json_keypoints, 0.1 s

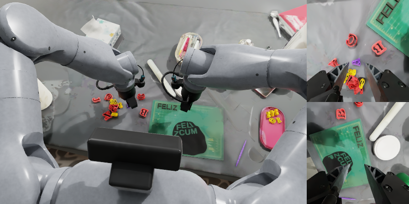R 370 -115 103, 0 0 -100, 96 -29 0, 36. L 382 123 29, 0 0 -100, -83 -55 0, 38. Camera 5 -28 864, 42 5 -90, 12 -99 0
{"right": {"points": [369.9, -114.6, 223.3, 342.7, -107.0, 103.3, 396.6, -123.3, 103.2]}, "left": {"points": [382.2, 122.9, 149.0, 358.1, 106.5, 29.0, 406.5, 138.5, 29.0]}}

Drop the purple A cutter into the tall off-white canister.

{"right": {"points": [370.0, -114.6, 223.2, 343.0, -107.2, 103.3, 396.5, -123.3, 103.2]}, "left": {"points": [382.1, 123.4, 140.1, 358.1, 107.1, 20.1, 407.1, 139.4, 20.2]}}
